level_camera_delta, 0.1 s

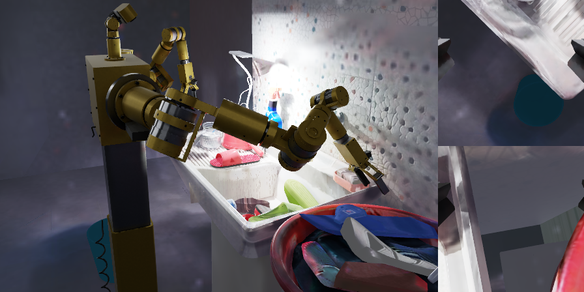R 540 601 1209, 60 80 -2, 22 -19 -96, 91. L -144 514 2004, 13 99 -5, -39 1 -92, 88. Camera 881, 0 34 94, 100 0 0

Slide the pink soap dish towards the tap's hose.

R493511517500499501500 L501498499500500499502
